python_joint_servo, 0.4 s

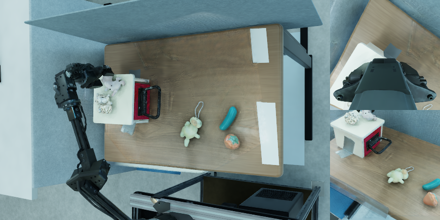R joints 23 47 -50 1 87 -12, 435 188 125, 7 1 -100, 59 -81 3, 46. Camera 380 -479 913, -3 50 -87, 5 -86 -50
arm.servo_j([0.404, 0.816, -0.865, 0.017, 1.513, -0.217])
arm.gripper.move(0.046)

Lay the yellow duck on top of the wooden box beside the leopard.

arm.servo_j([0.406, 0.796, -0.981, 0.011, 1.629, -0.214])
arm.gripper.move(0.047)
